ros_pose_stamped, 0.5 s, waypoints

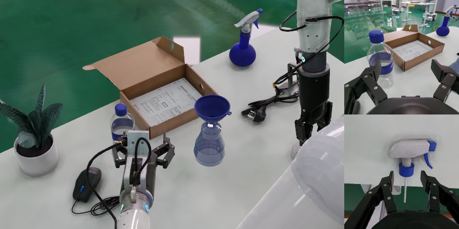R 290 -226 58, -24 -2 -97, 4 -100 1, 54. L 535 145 138, 76 -62 -21, -63 -78 1, 94. Camera -162 590 1050, 56 -42 -72, -61 -79 0
right_pose: {position: {x: 0.2900, y: -0.2258, z: 0.0576}, orientation: {x: 0.993, y: 0.019, z: -0.119, w: 0.005}}
right_gripper: {position: 0.0536}
left_pose: {position: {x: 0.5346, y: 0.1452, z: 0.1379}, orientation: {x: 0.733, y: -0.255, z: 0.592, w: 0.216}}
left_gripper: {position: 0.0941}

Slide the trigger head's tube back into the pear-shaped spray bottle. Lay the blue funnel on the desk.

right_pose: {position: {x: 0.2918, y: -0.2263, z: 0.0585}, orientation: {x: 0.993, y: 0.018, z: -0.117, w: 0.006}}
right_gripper: {position: 0.0547}
left_pose: {position: {x: 0.4578, y: 0.0611, z: 0.1872}, orientation: {x: 0.644, y: -0.361, z: 0.587, w: 0.331}}
left_gripper: {position: 0.0950}
